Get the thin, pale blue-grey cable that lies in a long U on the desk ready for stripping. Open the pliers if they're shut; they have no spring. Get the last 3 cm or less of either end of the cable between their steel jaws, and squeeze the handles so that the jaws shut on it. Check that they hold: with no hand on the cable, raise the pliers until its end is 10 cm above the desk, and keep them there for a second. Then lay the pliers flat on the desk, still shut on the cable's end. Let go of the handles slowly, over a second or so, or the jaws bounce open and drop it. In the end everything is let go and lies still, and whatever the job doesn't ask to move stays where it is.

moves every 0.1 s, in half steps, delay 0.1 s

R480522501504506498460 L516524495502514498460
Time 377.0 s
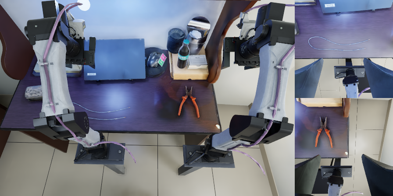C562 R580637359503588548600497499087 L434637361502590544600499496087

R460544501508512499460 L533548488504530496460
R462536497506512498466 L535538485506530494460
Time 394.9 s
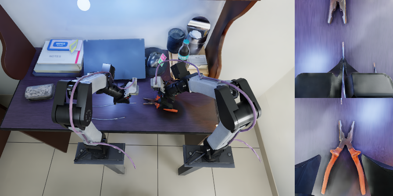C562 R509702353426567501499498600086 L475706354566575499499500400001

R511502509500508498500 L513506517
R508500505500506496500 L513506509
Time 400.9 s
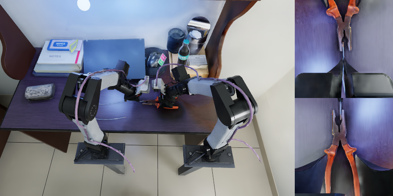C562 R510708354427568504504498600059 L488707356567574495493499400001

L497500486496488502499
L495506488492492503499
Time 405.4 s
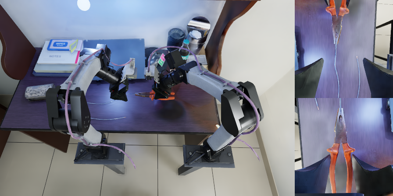C562 R503686354429570501506504600045 L476677352569572492499490401086

R487456511516496507490 L480478525520500507500
R489460509514496507490 L481484519518500507500
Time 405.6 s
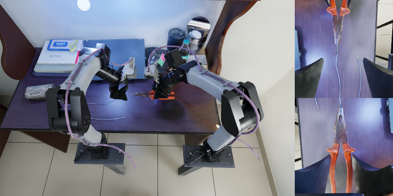C562 R503686354429570501506504600045 L476677353569572493499491400086

R491472507510496505490 L485490513512500507500
R496488504506498502490 L491496507506500504500
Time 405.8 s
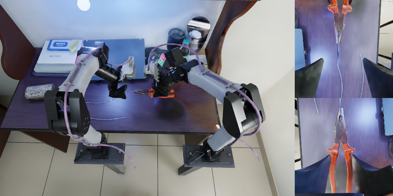C562 R502682355427568504505500600045 L474675354568573496499496400086

L496500504
hold
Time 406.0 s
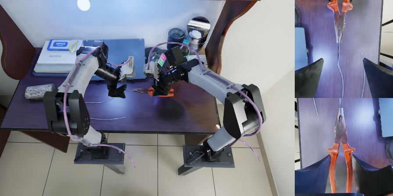C562 R502680355427568505505498600045 L474674355567574498499498400086

hold
hold
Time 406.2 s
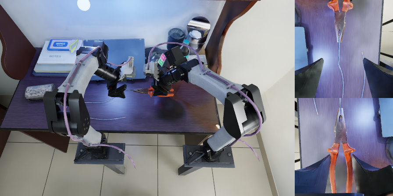C562 R501680355427568505505498600045 L473674355566575498499498400086

hold
hold
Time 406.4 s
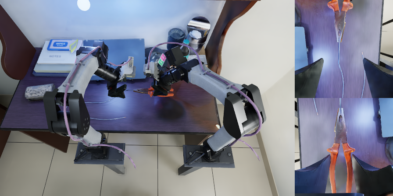C562 R501680355427568505505498600045 L473674355566575498499498400086

hold
R500502496
R500504496
R502504496
R502506496
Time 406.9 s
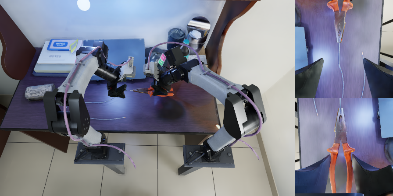C562 R501680355426568505504497600045 L473674355566575498499498400086

R502506496
R502506496
R502504498
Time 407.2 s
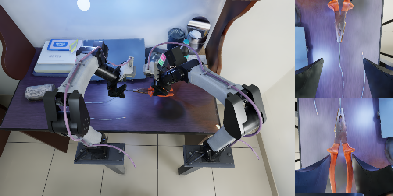C562 R501680355427568505504498600045 L473674355566575498499498400086

hold
hold
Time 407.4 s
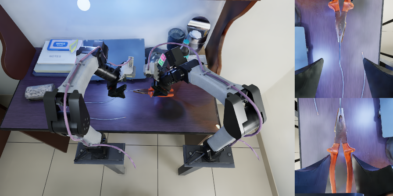C562 R501681355427568505504498600045 L473674355567575498499498400086

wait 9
R512528499
R524556500
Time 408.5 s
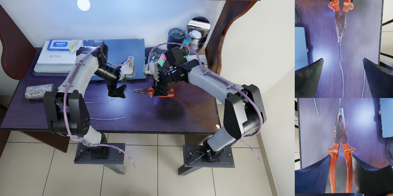C562 R501681355427568505504497600044 L473674355567574498499498400086

R530568496
R532572498
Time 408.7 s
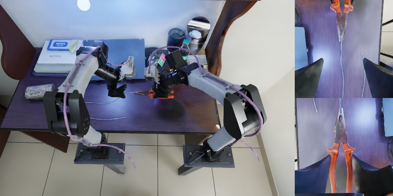C562 R503686354427568505504497600044 L473674355567574498499498400086

R526568500
R524568498
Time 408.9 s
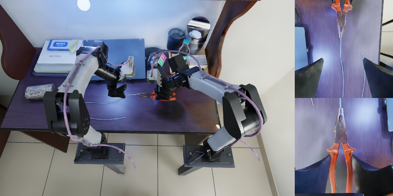C562 R505690355427568507505495600044 L473674355567574498499498400086

R518560495492496499490
R514554497492496499490
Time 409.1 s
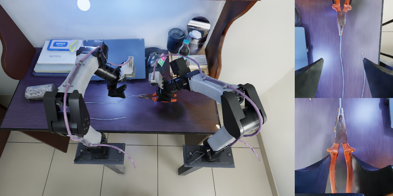C562 R507695354427568507505495600044 L473674355567574498499498400086

R508548499494498502490
R508546497494498502490
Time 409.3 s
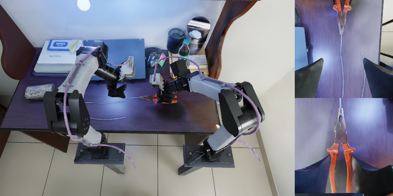C562 R508698355427568507504495600044 L473674355567574498499498400086

R509544493492498499490
R508540495490500499490
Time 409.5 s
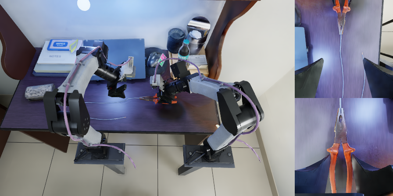C562 R508700355427568507504494600044 L473674355567574498499498400086

R508536497492500501490
R508536497492500501490
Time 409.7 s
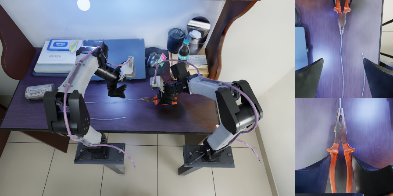C562 R509701354427568506504495600044 L473674355567574498499498400086

R508538495492500499490
R508534495492498499490
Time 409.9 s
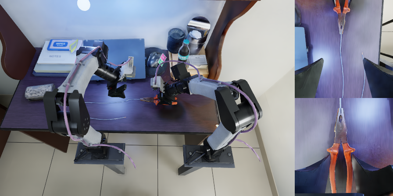C562 R509703355427568507504494600044 L473674355567574498499498400086

R506528494492500499490
R506522496492500499490
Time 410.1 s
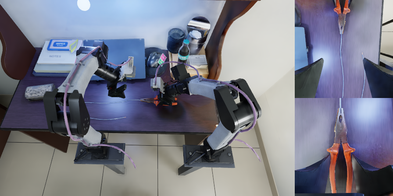C562 R509704354427568506504494600044 L473674355567574498499498400086

R504520496492500501490
R504520496492500501490
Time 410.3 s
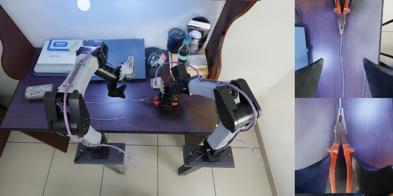C562 R509704354427568507504494600044 L473674355567574498499498400086

R504520496492500501490
R504516494494500500490
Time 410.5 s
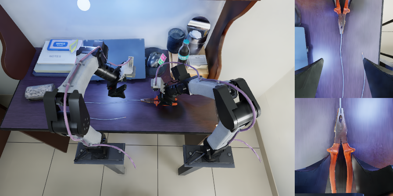C562 R509705355427568506504495600044 L473674355567574498499498400086

R502508496
hold
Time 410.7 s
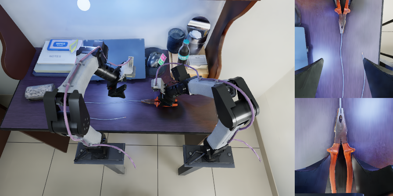C562 R510707354427568505504497600044 L473674355567574498499498400086

hold
R500504500
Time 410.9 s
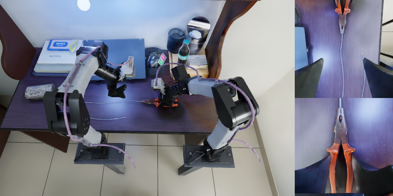C562 R510707354427568504504498600044 L473674355567574498499498400086

R500506500
R500508500
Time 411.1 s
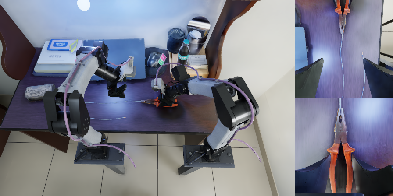C562 R510707354427568504504497600044 L473674355567574498499498400086

R500510498
R500506498498500500505
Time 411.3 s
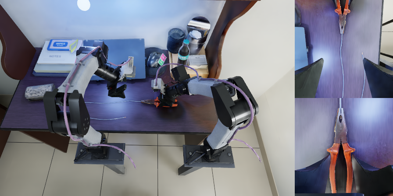C562 R510708354427568504504497600044 L473674355567574498499498400086

hold
R500500498498500500508
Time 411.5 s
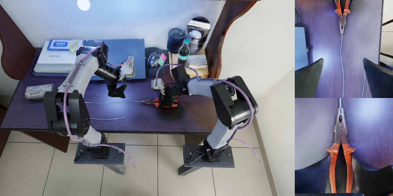C562 R510708354426568504504497600045 L473674355567574498499498400086

hold
R500500498500500500509
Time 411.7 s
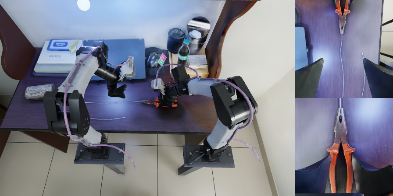C562 R510708354426568504504498600045 L473674355567574498499498400086

R500502500
R500502498500500500514
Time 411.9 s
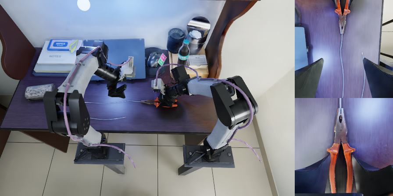C562 R510708354426567504504498600045 L473674355567574498499498400086

R500500500
R502502500500500498495
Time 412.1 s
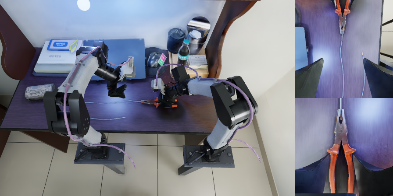C562 R509708354426567504503498600054 L473674355567574498499498400086

R506504502500502496487
R506504502500502496494
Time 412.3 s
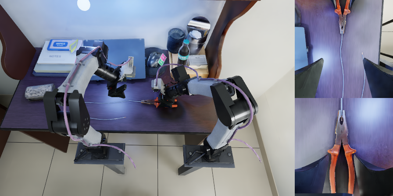C562 R509707354425566504503498600050 L473674355567574498499498400086

R504504500
R504504500
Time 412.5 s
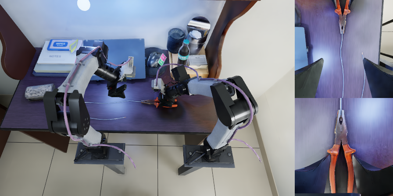C562 R509707354425566504503498600047 L473674355567574498499498400086

R504504500
R504504500
R504504500
R504504500
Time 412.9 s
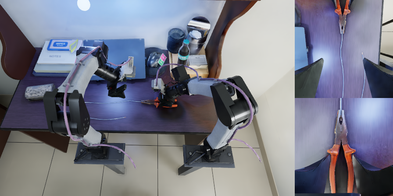C562 R509708354425566504503498600047 L473674355567574498499498400086

hold
hold
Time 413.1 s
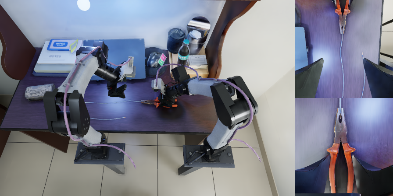C562 R510708354426567504503497600047 L473674355567574498499498400086

hold
R498500500500500500505
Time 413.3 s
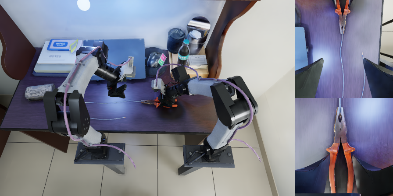C562 R510708354427568504504497600047 L473674355567574498499498400086

R498500500500500500505
R500498500500500500538
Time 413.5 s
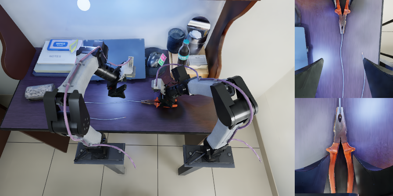C562 R510708354427568505504497600050 L473674355567574498499498400086

R500496500500500502536
R496482506500500502520
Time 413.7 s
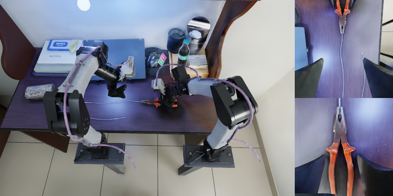C562 R510708354427568505504497600077 L473674355567574498499498400086

R491466511
R497428516
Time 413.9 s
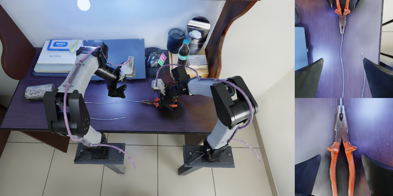C562 R511708353428569503504500600086 L473674355567574498499498400086

R502394522508500505500
R512374525514498507500
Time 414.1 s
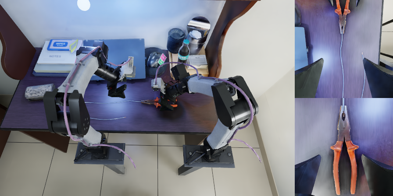C562 R511705352429570500504504600087 L473674355567574498499498400086

R520368532517498509500
R512406527517496509500
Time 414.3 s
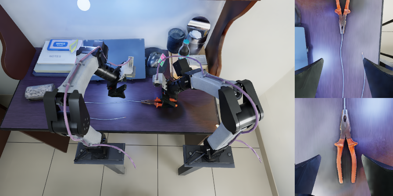C562 R513696352429571500505505600087 L473674355567574498499498400086

R498444522517494509500
R493470514513494509500
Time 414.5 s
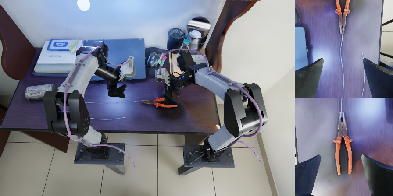C562 R515690354429570502506502600087 L473674355567574498499498400086

R493476510510496507500
R493476508508496507500
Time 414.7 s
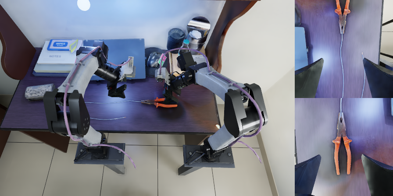C562 R515690354429570503505501600087 L473674355567574498499498400086

R493476508508496507500
R493476508508496507500
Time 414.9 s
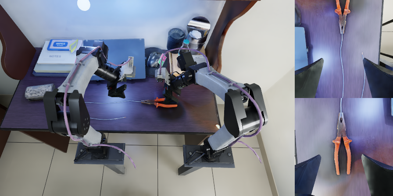C562 R515690355429570503505501600087 L473674355567574498499498400086

R495480508508498507500
R498488504
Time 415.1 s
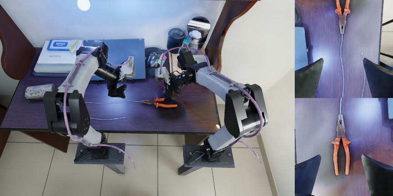C562 R514688355427569503504499600087 L473674355567574498499498400086

R498496502
R500500502
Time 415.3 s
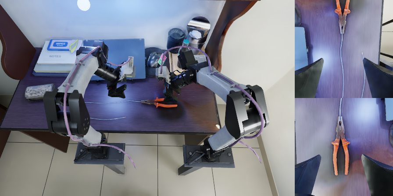C562 R514687355427568504503498600087 L473674355567574498499498400086

hold
hold
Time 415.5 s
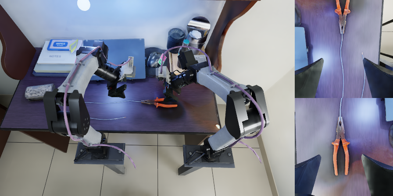C562 R514687355426568504503498600087 L473674355567574498499498400086

hold
hold
hold
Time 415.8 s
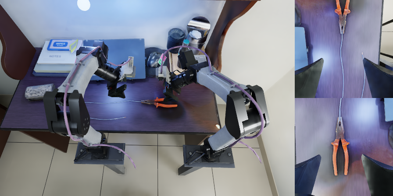C562 R514687355426567504503498600087 L473674355567574498499498400086

hold
hold
